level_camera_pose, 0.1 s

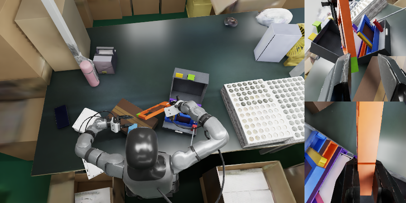R 83 913 468, -45 75 48, -30 -63 71, 14. L -133 930 383, 99 8 14, 5 68 -73, 33. Camera 1120, -2 88 47, 100 2 0
R521728367455575548470437571014 L467733346599508514505568427033

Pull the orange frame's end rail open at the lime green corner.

R521728367455575548470437571000 L467732347598500521515567427032
